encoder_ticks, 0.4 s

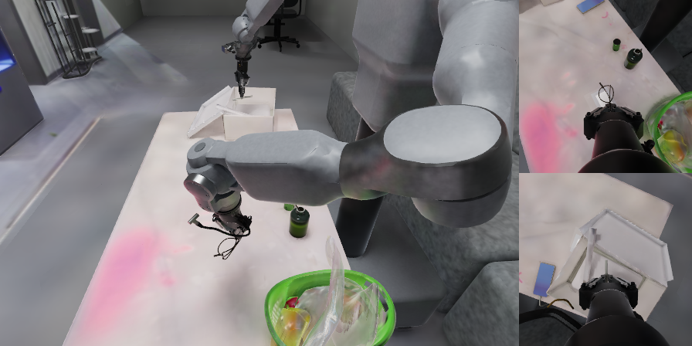R joints 51 28 -145 66 85 -20 -34, 383 -619 159, 6 3 -100, 39 -92 0, 7. L joints 7 -39 50 -86 4 1 68, 411 209 122, -12 -24 -96, -88 48 -1, 3. Camera 396 708 713, -6 -79 -61, -100 7 0
2629,2368,393,2800,3012,1816,1658,7,2130,1606,2611,1065,2095,2062,2819,3

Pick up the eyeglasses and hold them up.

2441,2398,465,2650,3058,1889,1611,1,2114,1609,2634,1064,2084,2063,2809,0
